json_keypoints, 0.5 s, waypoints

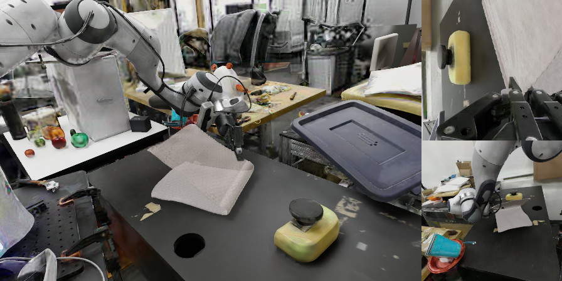R 625 -43 61, -25 -84 -49, -5 51 -86, 8. Camera 224 -651 477, 41 81 -43, 87 -49 -9
{"arm": {"points": [654.8, 57.5, 119.5, 625.3, -50.1, 73.2, 623.9, -35.6, 49.0]}}

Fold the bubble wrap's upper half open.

{"arm": {"points": [653.0, 38.7, 129.7, 594.2, -45.8, 67.2, 589.6, -30.8, 54.5]}}
